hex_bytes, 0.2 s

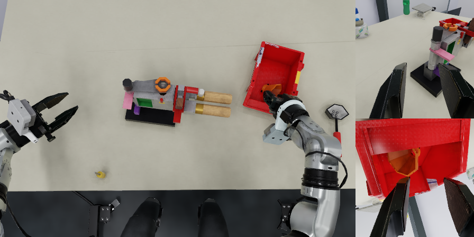R 239 743 259, -15 72 67, -94 -31 12, 37. L -234 641 207, 77 12 62, 63 0 -78, 34. Camera 823, 0 97 26, 100 0 0

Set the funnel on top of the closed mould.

80A7F381E80B7FC7F28DB80080080080080080092B
